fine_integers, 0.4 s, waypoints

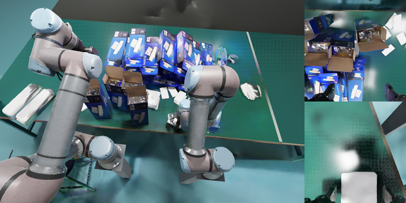R 341 -142 18, 0 0 -100, -93 36 0, 83. L 371 414 657, 46 4 -89, -1 100 4, 87. Camera -194 46 1226, 51 3 -86, 9 -100 2
34097,-14199,1845,17813,-25847,-4,8252,37053,41362,65736,-15,26659,504,8740

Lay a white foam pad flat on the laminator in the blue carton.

34184,-14200,1382,17811,-25844,-8,8221,37022,42997,68199,-22,26666,498,8742
